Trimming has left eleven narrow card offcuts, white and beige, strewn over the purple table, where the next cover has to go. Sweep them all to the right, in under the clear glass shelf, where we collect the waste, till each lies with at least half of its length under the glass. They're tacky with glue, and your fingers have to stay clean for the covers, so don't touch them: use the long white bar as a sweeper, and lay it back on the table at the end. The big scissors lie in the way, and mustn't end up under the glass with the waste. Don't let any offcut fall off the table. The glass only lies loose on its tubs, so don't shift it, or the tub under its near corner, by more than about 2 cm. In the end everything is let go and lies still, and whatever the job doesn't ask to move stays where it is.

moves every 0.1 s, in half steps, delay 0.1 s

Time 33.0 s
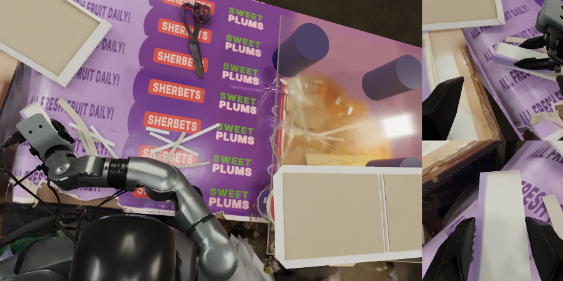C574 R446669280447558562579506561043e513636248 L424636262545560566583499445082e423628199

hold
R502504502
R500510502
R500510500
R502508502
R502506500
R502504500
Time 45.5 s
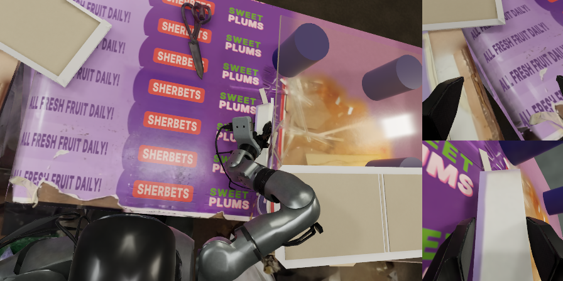C574 R587670289553538576562422495043e577614237 L424636262545560566583499445082e423628199

R515506501e508508490
R504506501e506508491
R498504500
R496504501
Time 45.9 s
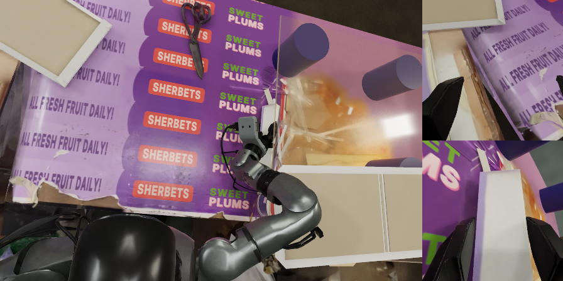C574 R590670289554537576561421494043e578614236 L424636262545560566583499445082e423628199

R496504501
R496506501
R496506501
hold
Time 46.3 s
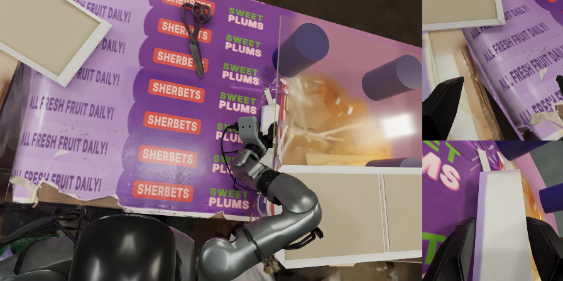C574 R591670289554537576561421495043e579614236 L424636262545560566583499445082e423628199

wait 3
R494500501
R490498502
R472494503501500504490
R456490507
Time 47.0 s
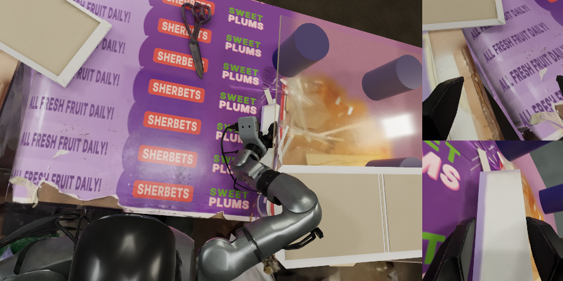C574 R590670289554537576560420495043e578614236 L424636262545560566583499445082e423628199

R429490510504498509490
R413488513505496513490
R409486514506492521490
R409486514509488527490
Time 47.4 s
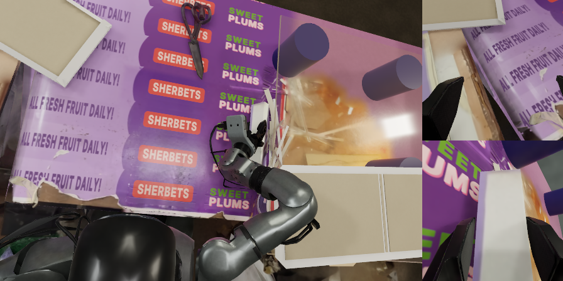C574 R580669289552539576564423496043e576614239 L424636262545560566583499445082e423628199

R413482515511484535490
R410478518510480541490
R414474517508478543490
R414472517508478543490
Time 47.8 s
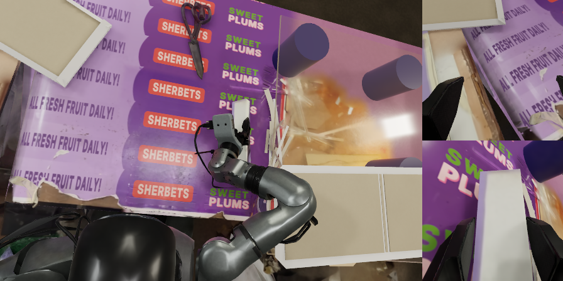C574 R567669290537547580577436502043e576614240 L424636262545560566583499445082e423628199

R414470519510478543490
R414468521508476543490
R413468525508474539490
R412468530505470536490
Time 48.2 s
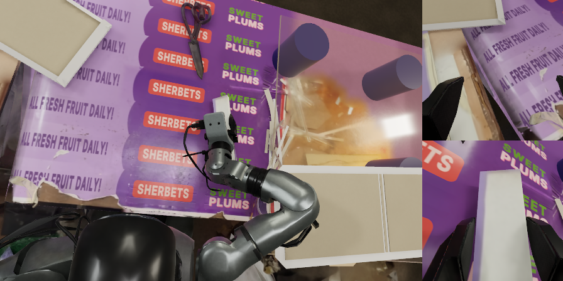C574 R554668291514554583589456513043e576612239 L424636262545560566583499445082e423628199

R409470534504466532490
R408470539504462530490
R410470542503462526490
R410468542501462526490
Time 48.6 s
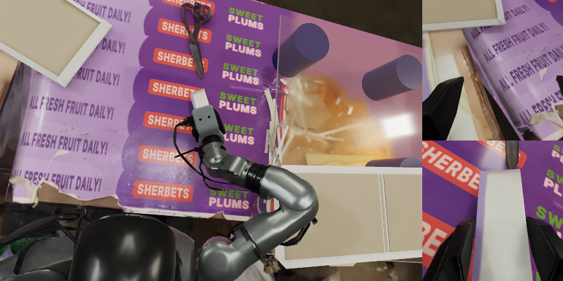C574 R540667295487557581591474533043e575612240 L424636262545560566583499445082e423628199

R410466542501462524490
R412468542500462522490
R409468544500460520490e473510530
R407466547499460516490e466514533
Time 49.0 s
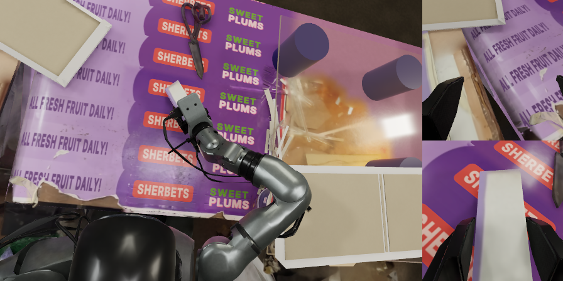C574 R526667299461559571582487555043e571612245 L424636262545560566583499445082e423628199

R405466547501460514490
R406466549504458509490
R412468548505460507490
R416464549507462505490
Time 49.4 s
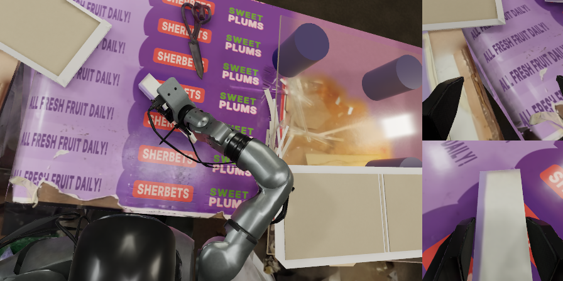C574 R510669304442560554567497575043e563616251 L424636262545560566583499445082e423628199

R425464545507466507490
R431468542507470505490
R447478541507478505490
R456490535507482505490
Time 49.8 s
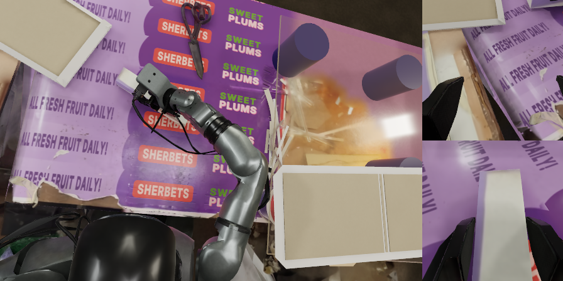C574 R498669309431561539549501587043e552620257 L424636262545560566583499445082e423628199

R476496531509490504490
R483498526509494502490
R492494520508496500490
R493496514506498499490
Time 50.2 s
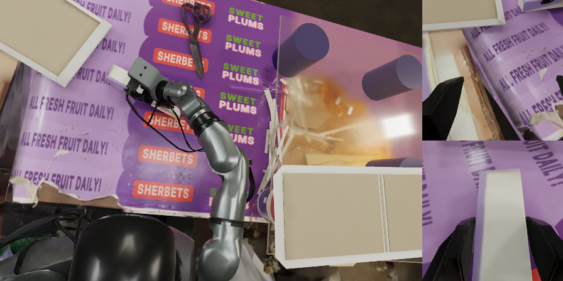C574 R493671312426559533542502591043e544624258 L424636262545560566583499445082e423628199

R496496509
R497496507
R497496507
R497496507
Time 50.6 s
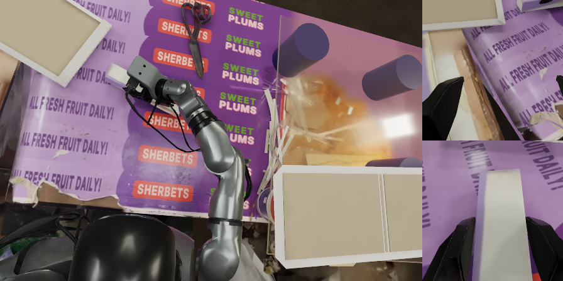C574 R493671312426559532541501591043e542625258 L424636262545560566583499445082e423628199

R497496507
R497496507
R497496507
R497496507
R497496507504502499523
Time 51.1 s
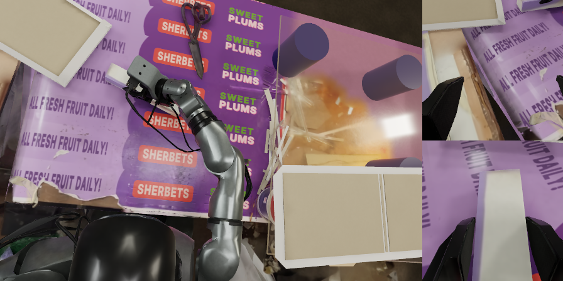C574 R492671312426559532541502591043e542625258 L424636262545560566583499445082e423628199

R497496507504502499523
R497494507504502499519
R496482509506500501500
R495482507506500501500
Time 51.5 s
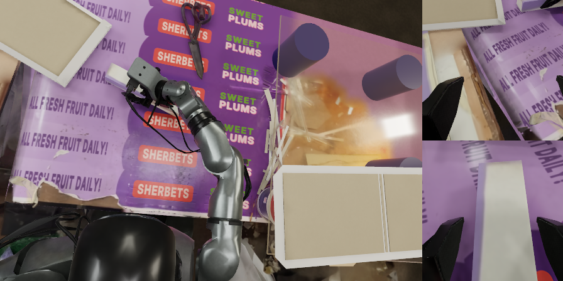C574 R493673312427560533542502591064e542626258 L424636262545560566583499445082e423628199

R495486505
R496492501
R500486500
R504478497501498504500
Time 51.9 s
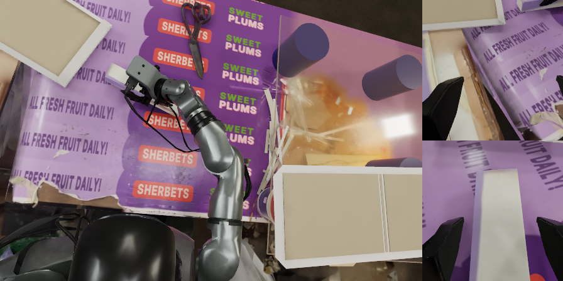C574 R492671313427559534542499591064e542624258 L424636262545560566583499445082e423628199

R511458496501500506509
R515442491502500508509
R511430486502500508512
R509430482500498510508
